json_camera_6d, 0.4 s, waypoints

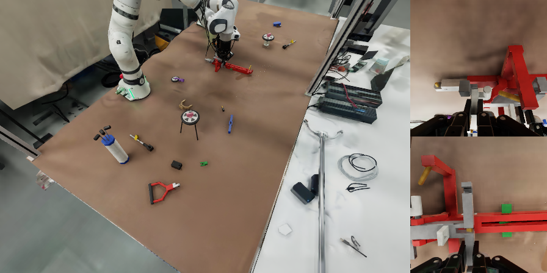R 134 -531 1333, 1 57 82, 88 39 -28, 13. L 88 -624 1376, -32 92 21, 88 38 -29, 11. Camera 852, -2 -57 -82
{"right": {"position": [0.134, -0.531, 1.333], "rotation": [0.476, -0.726, 0.496, 0.880, 0.388, -0.276], "gripper": 0.013}, "left": {"position": [0.088, -0.624, 1.376], "rotation": [0.349, -0.090, 0.933, 0.879, 0.376, -0.293], "gripper": 0.011}}

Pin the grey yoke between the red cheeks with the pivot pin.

{"right": {"position": [0.134, -0.531, 1.333], "rotation": [0.475, -0.727, 0.496, 0.880, 0.388, -0.275], "gripper": 0.000}, "left": {"position": [0.087, -0.622, 1.375], "rotation": [0.351, -0.091, 0.932, 0.880, 0.373, -0.295], "gripper": 0.000}}
